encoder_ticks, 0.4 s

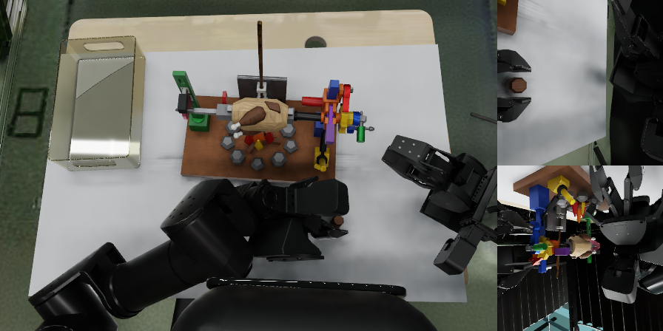R joints -100 -82 148 -118 33 -12 -45, 358 -181 155, 51 86 4, 0 -4 100, 35. L joints -14 23 -55 -132 -10 66 -52, 267 -103 32, 0 -72 -69, -100 1 0, 33. Camera 137 8 821, 29 6 -96, 1 -100 -6
909,1120,3731,709,2427,1908,1536,35,1893,2305,1418,551,1934,2798,1460,33

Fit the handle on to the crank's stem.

812,1034,3698,606,2472,1833,1915,36,1897,2361,1468,458,1950,2844,1420,34
